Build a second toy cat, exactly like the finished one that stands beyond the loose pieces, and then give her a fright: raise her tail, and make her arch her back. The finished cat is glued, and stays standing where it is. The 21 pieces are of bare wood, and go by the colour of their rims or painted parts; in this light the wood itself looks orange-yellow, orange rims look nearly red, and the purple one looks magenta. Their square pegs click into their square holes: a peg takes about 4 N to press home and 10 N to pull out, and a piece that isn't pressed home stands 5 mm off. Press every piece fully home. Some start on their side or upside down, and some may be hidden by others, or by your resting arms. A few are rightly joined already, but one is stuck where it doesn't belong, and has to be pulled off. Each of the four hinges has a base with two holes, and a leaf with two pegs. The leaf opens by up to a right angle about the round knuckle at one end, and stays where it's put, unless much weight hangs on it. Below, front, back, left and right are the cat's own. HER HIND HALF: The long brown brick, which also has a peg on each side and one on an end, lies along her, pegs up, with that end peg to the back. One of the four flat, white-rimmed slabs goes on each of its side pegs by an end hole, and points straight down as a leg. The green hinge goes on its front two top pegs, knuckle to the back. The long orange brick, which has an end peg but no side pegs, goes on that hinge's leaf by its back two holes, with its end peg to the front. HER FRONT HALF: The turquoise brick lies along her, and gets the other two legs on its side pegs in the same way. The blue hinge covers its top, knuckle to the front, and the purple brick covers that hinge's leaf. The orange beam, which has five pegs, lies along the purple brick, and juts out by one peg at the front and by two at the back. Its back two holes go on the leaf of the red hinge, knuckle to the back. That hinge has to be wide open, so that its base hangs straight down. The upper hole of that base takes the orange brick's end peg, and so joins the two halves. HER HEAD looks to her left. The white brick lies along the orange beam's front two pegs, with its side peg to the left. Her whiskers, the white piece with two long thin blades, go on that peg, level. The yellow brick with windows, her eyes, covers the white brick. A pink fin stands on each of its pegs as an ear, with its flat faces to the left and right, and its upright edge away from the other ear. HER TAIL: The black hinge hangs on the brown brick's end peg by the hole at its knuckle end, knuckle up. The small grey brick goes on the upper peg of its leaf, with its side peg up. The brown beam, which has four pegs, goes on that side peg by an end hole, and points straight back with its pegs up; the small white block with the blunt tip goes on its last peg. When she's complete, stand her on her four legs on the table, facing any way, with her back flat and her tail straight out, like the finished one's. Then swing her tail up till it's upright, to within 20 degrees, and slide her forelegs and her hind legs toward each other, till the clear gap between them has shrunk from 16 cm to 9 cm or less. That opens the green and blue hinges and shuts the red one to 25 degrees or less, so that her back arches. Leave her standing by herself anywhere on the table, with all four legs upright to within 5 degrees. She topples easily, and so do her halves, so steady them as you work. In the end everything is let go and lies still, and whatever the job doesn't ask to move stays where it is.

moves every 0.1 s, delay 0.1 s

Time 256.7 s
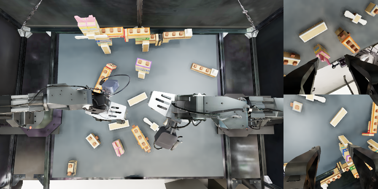C583 R517655257479598506409478534048 L481675244525594475594471484048

R494512487504491497500 L495501511506508499500
R494512487504491497500 L498504510506508500500
R494512486504492498500 L501506510506508500500
R494511486504492498500 L502506511505508500500
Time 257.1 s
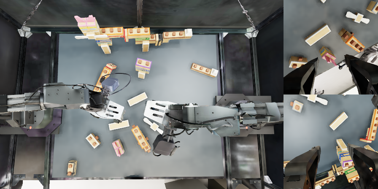C583 R515659253481598508405479525048 L479675245524595478592471473048

R493511486504491498500 L504505511505508500500
R496508490503493498500 L504504509504505500500
R496508490503494498500 L507504509504505500500
R495509489504493498500 L509505509504507500500
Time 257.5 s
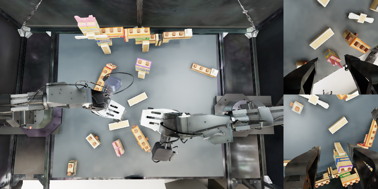C583 R513662249482598510403481516048 L479677247521596480590473465048

R494510486504492499500 L510506510505508500500
R493509485504491499500 L510507511505508501500
R494510486504491498500 L511507510505508501500
R495507489503493499500 L509505509504506500500
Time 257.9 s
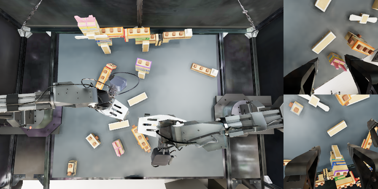C583 R511666245483598513402482507048 L481679248518597482586476456048

R495506489503494499500 L509505509504506500500
R494507488504493499500 L510506510504507500500
R494507486504492499500 L510507510505508501500
R494508484504491499500 L510507511505508501500
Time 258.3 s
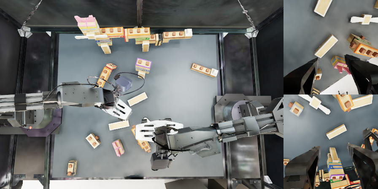C583 R510670242485598515401485500048 L483682250515598485583479448048

R493507485504492500500 L510507510505508500500
R494505488503493500500 L509505508504507500500
R494505488503493500500 L509505508504507500500
R495506487503493500500 L509506509504508501500
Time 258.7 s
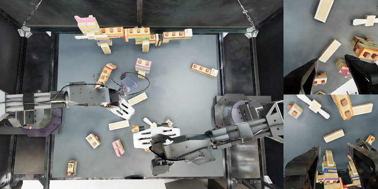C583 R508673238485597517401487491048 L485685252513598487579482441048

R495506486503492500500 L510508510504508501500
R495507485504491500500 L510507510504508501500
R495507485504492499500 L510507510504508501500
R496506488503493499500 L509505509504507500500
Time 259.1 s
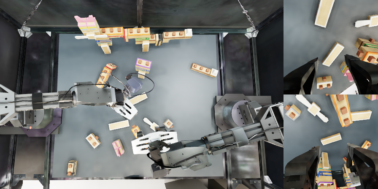C583 R507677234485597520402488483048 L487688253509599490573486433048

R496505488503493500500 L509505509504507500500
R496505488503493500500 L509507510504508500500
R496507486504492500500 L510508510504509501500
R496508485504492500500 L510509510504509501500
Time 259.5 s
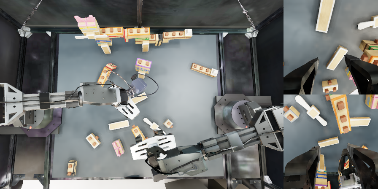C583 R506680230485597522404491475048 L488691255507600493567490427048

R496508485503492500500 L510508511504508501500
R496508486503492500500 L510508511504509501500
R496508487503492500500 L510508511504509501500
R497508487504493499500 L509508511504509501500
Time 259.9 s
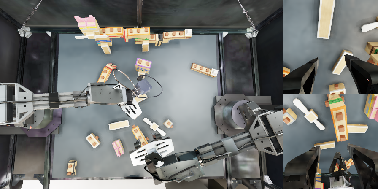C583 R505684226485596524406493467048 L490695256503600495559494420048

R498508488503493499500 L509507511503508501500
R498506490503494500500 L508506510503507501500
R497505491502494501500 L507505510503506501500
R498505492502495500500 L507504509503505500500
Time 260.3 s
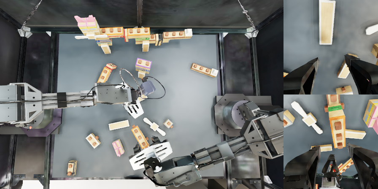C583 R504688223484595525408495461048 L492698258500600498552498415048

R499506493502495500500 L507504508502505500500
R500505494502496500500 L507504507502504500500
R500505495502496500500 L507503507502504499500
R501506495502496500500 L506502507502504499500
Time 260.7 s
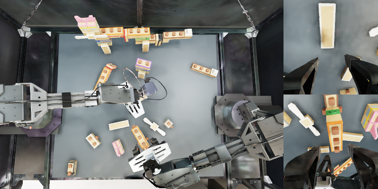C583 R503690221483595526409495458048 L493701259498600499548500412048

R501505495502496500500 L506501507502504499500
R502503496502497499500 L506500506
R502502496502497499500 L506500506
R501503497502497500500 L505500505
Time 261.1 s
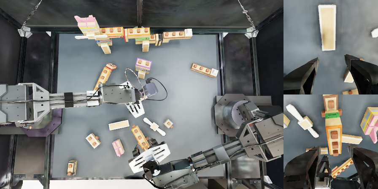C583 R503692220483595527410496456048 L493702260498600500545501411048

R501502497502497500500 L505501505
R501502498 L505501505
R502503498 L504502505
R502503498 L504501505
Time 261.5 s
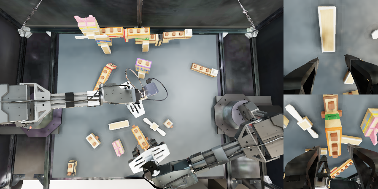C583 R502693220483595527411497455048 L493703260498600500545501411048

R502503498 L503502505501501500500
R502503498501497500500 L503501506
R501503497501497500500 L504501506
R502503497502497500500 L505500505
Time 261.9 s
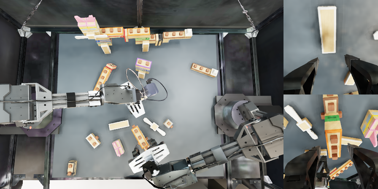C583 R502695219483595527411497454048 L493704260497600500545502411048

R502503497502497499500 L504500505501502499500
R502503497502497499500 L504501505
R502503498 L505500505
R501501498 L505500505
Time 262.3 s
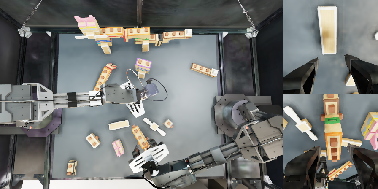C583 R502696219483595528412498453048 L493705260497600500544502410048

R501499498 L505498505
R502499498 L504497505
R502498498 L505497505
R502498498 L504497505
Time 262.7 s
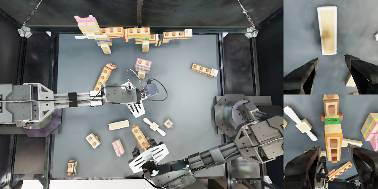C583 R502697219483595528412498453048 L493706260496600500544502410048

R501498498 L504498504
L502498503
hold
hold
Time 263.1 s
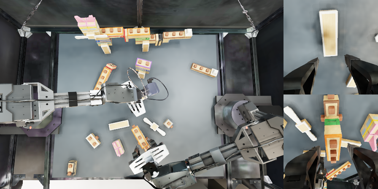C583 R502697218483594529413499451048 L494705261498600501543502410048

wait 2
R500502501 L501503499
R499504502500500501500 L501506499
R498504502 L501508499
R498505502500500502500 L499509499500500500500
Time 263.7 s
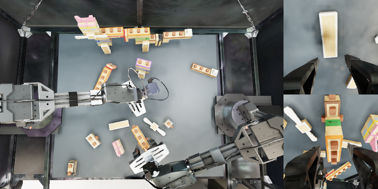C583 R503698219482594529413499451048 L495706261498600501543502410048

R498506503 L499509499
R498506503 L498510499
R499505503501501501500 L496510499
R499505504 L494510499
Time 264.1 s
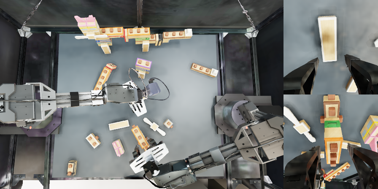C583 R502699219481594529414498450048 L496707261501600502543501410048

R499506503 L494510499
R499506503 L494510499
R499506503 L494510499
R499507503 L494509499
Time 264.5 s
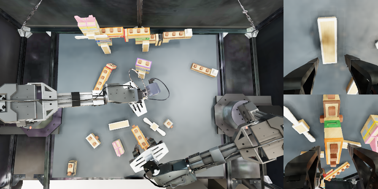C583 R502700219480593529414497449048 L496709261501600502543501410048

R499508504 L494510499
R499508504 L493509499
R499508504 L493510499
R498507504 L493510499
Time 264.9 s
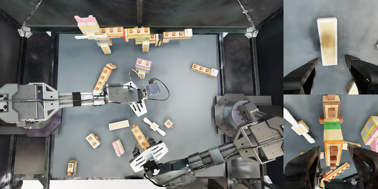C583 R502701219479593529414497449048 L496710261501600502543501410048

R499507504 L494510499
R499507505 L493510499
R499507505 L494509499
R499507506 L494509499
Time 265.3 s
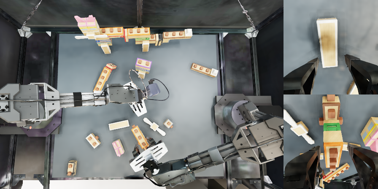C583 R501702219479593529414497449048 L496711261501600502543501410048

R498507506 L493509499
R499506505 L493508499
R499505505 L493506499
R499504505 L493505499
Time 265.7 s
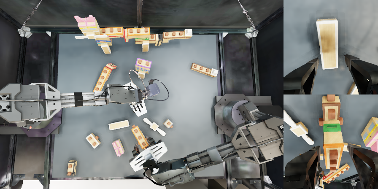C583 R501703219479593529414497449048 L496712261501600502543501410048

R500504504 L493505499
R499504505 L493505499
R500503504 L495504499
R500502502 L497503500
hold
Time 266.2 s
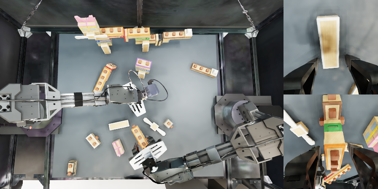C583 R501704221480593530413497450048 L495713261499600502543502410048

hold
hold
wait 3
R500499500500500500460 L500499500500500499460
R500499500500500500460 L500499500500500499460
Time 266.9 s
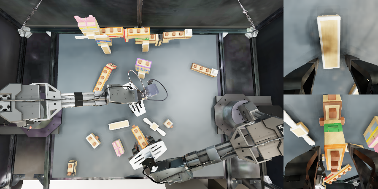C583 R501704221480593530413498450042 L495714261499600502543502410042

R499500500500500500465 L500499500500500500465
R499500500500500500470 L500499500500500500470
R500500500500500500470 L500499500500500500470
R500500500500500500470 L501499500500500500469
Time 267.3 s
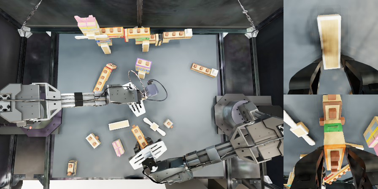C583 R501704221480593530413498450031 L495714261499600502543502410031

L501493499500499500490
L503487499499497499490
L505483500499496498490
L508478499499495497490
L510475500498494496490
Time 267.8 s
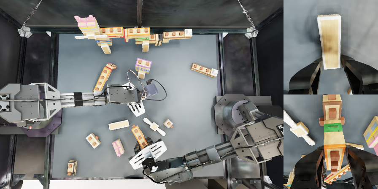C583 R501704221480593530413498450031 L494713261497600500545502411031

L511474500498494496490
R499496501501499499490 L512474500498493496490
R498492501502498499490 L511474500497492496490
R497489502502497499490 L512474499497492496490
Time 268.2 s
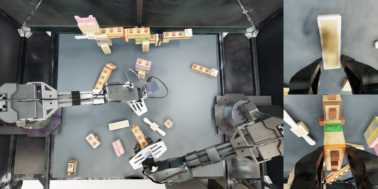C583 R501704221481593530413499450031 L495707261497600498552499414031

R495487502503496499490 L512474499496491496490
R494486502503495499490 L512474498496490496490
R494486502504495500490 L512474498496489496490
R495490501503497500490 L510479499497493496490
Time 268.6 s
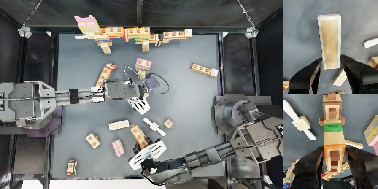C583 R501701222482593533416503446031 L498702260499600493561495421031

R494490501504496500490 L510478498497492496490
R493491502505494499490 L510477498496490497490
R493490503506493498490 L511474498495489496490
R492490503507491497490 L511473497494488497490
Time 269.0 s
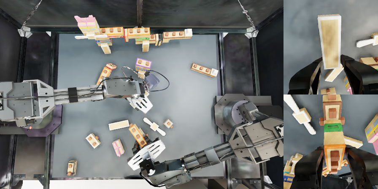C583 R500699224483591537418507443031 L499697259500599488569492429031

R491490503509490497490 L511473496493487498490
R492491503508491498490 L509476496494489498490
R492492503510490496490 L508476496493488499490
R490492503511488495490 L507476495492486500490
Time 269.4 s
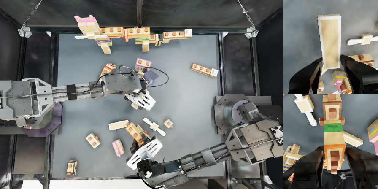C583 R498698226483589543424516437031 L501693259501598482578488439031

R492493501509491496490 L507479496494490499490
R492493502510491496490 L506482496494491499490
R491492504512489494490 L506481494493489500490
R491492505514487492490 L505483492492488502490
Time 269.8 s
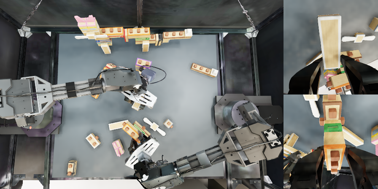C583 R496698229485584552434531431031 L502688258501596473587486453031

R491493505515487491490 L505485493493489502490
R493494501510491495490 L505489495496493500490
R494494502510491494490 L505493495496494500490
R494494503511490492490 L505495494495494501490
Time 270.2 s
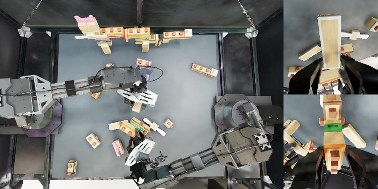C583 R495698232486577562447547429031 L502685256502594466593486465031

R495494502509493494490 L504497496497496500490
R495494501509494495490 L504500496497497500490
R496494500509493495490 L504502496498497500490
R496494500509493494490 L503504495498496501490
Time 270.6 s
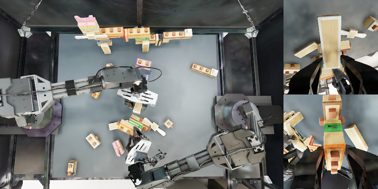C583 R494698234488572569457559431031 L503685255502593463594486470031

R497494499507494496490 L502504496498497501490
R496495500508494495490 L501504496
R496495499508494494490 L501503497
R497496499509494493490 L500502498
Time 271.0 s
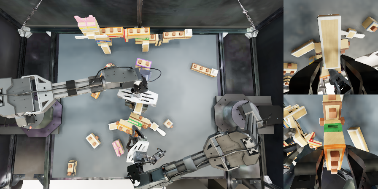C583 R493699236489567573465566434031 L504685254503592462595486473031

R497495499507495495490 L500502498
R497494499507495496490
R497493499507495495490
R497494499508494494490
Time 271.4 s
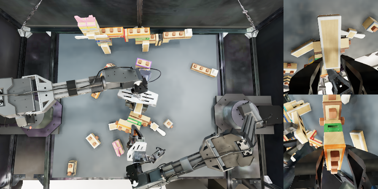C583 R493699237491561579475575439031 L504686254503592461595486474031

R498494499508495495490
R498494499508495494490
R497495498509495493490
R497494498509495493490
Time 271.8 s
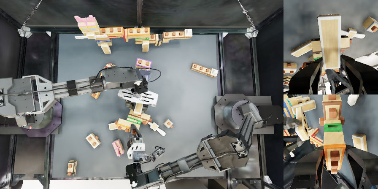C583 R493700239492555583484582444031 L504686254503592461595486474031

R498494498509495493490
R498494499510494492490
R498493498507496495490
R498493498507496495490
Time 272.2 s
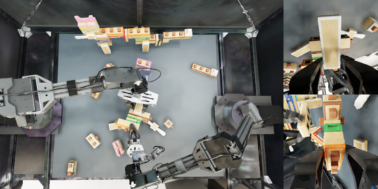C583 R494701240494548588495588452031 L504686254503592461595486474031

R498493497508496493490
R498493496506496495490
R498492496504498499490
R498492496
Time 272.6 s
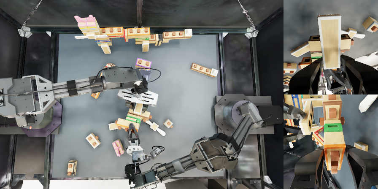C583 R494701241495542590502591458031 L504686254503592461595486474031

R498492495
R498492495
R498492496
R499494497
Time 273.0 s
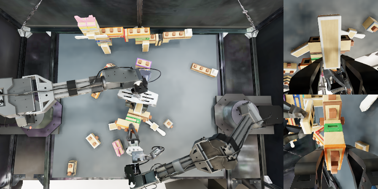C583 R493700240494541591502591459031 L504686254503592461595486474031

R499496498
R499496499
R500497500
hold
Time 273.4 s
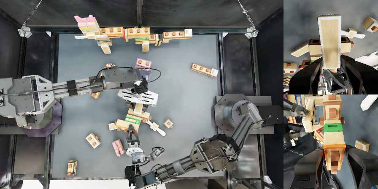C583 R493699240493541591503591460031 L504686254503592461595486474031

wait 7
L500502499
L500504499
L500506499
L499507497
L499508497
L499508496
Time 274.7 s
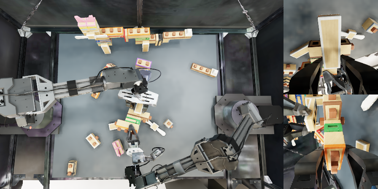C583 R493699240493541591503591460031 L504687254503592461596486474031

L499507496
L499507496
L499508496
L498508497
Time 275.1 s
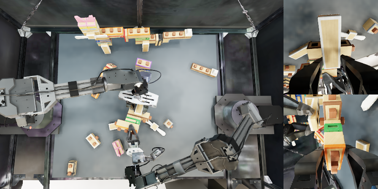C583 R493699240493541591503591460031 L504689253503592461596486474031

L498507497
L498504498
L498504498
L498504498
L498503498
L498503498
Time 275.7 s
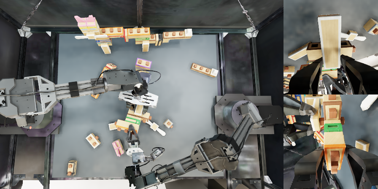C583 R493699240493541591502591459031 L504690253504592461596486475031

L498503499
hold
hold
hold
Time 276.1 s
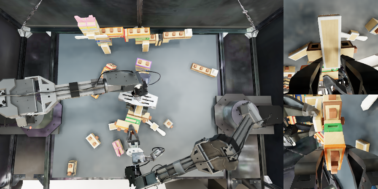C583 R493699240493541591502591460031 L504691252503592461596486474031

hold
L500502500
L500505499500501500490
R500498500 L501506497
R499496502 L501507497
R499495502 L500506498
R499493503 L499507497499501501490
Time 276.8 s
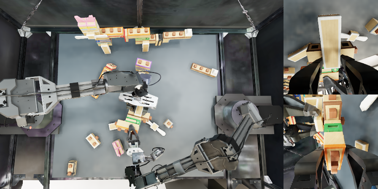C583 R494699240494541591503591459031 L504692252503592461595485473031

R498490503 L500507498
R498488504 L499507497
R498488504 L499506498
R498487504 L499506498499500501490
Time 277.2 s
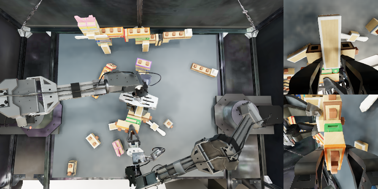C583 R494699240494541591504591459031 L504692251503592461595485473031

R497487504 L499506498499499502490
R497487505 L499506497499498503490
R497488505 L499506498500501502490
R497488505 L498506498500503501490
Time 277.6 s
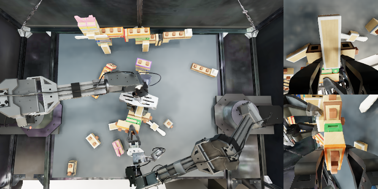C583 R494700239494542591504591458031 L505693251503592460595485474031

R496488504 L499504499
R497490504 L499503499
R497492503 L499503500
R497494503 L499503500
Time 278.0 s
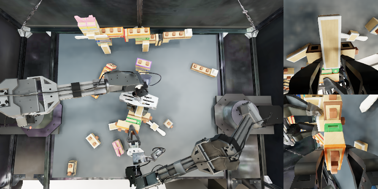C583 R494699239493542591504591458031 L505692251503591459595485473031

R498495502 L499502500501501500490
R498497502 L499501500
R498498501 L499501501502500501490
R498498501 L498500501
R498500500 L498499501
R498501500
